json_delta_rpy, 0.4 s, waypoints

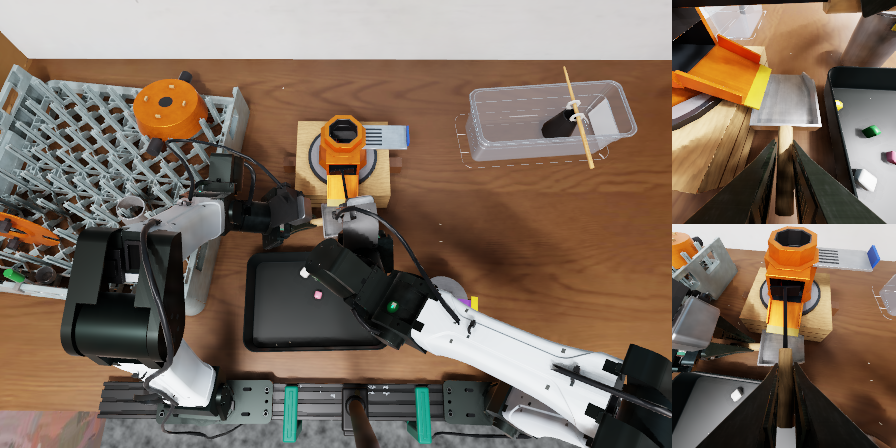R 281 11 135, 76 12 -64, 15 -99 0, 13. L 325 92 53, 11 -83 -55, -99 -11 -4, 14. Camera 64 35 789, 33 1 -94, 1 -100 0

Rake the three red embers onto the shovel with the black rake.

{"right": {"position": {"x": 0.0, "y": -0.3, "z": -0.1}, "rotation": {"roll": -0.1, "pitch": 0.1, "yaw": 0.0}, "grip": 0.00}, "left": {"position": {"x": -6.5, "y": -1.0, "z": -6.0}, "rotation": {"roll": -0.5, "pitch": 1.6, "yaw": 0.0}, "grip": 0.00}}
